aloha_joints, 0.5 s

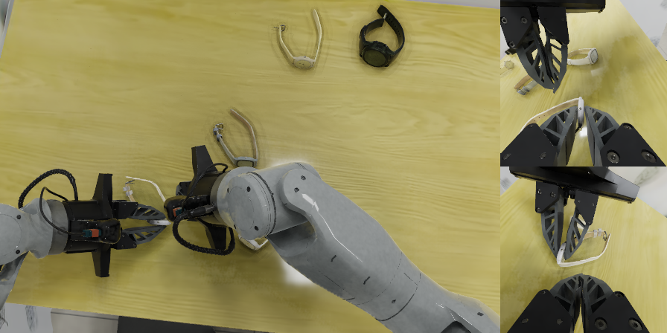R joints -74 -70 42 -118 -42 37 71, 304 89 65, 18 54 -82, 92 20 33, 0. L joints 115 -45 -90 -115 4 -8 -62, 271 131 40, 17 -76 -62, -95 2 -30, 8. Camera 89 -16 988, 28 1 -96, 2 -100 0
[2.008, -0.783, -1.579, -1.999, 0.073, -0.144, -1.090, 0.10, -1.299, -1.215, 0.741, -2.059, -0.733, 0.650, 1.243, 0.00]

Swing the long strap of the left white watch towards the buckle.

[1.947, -0.850, -1.476, -2.093, 0.077, 0.179, -1.095, 0.00, -1.347, -0.986, 0.895, -2.239, -0.576, 0.662, 1.264, 0.00]
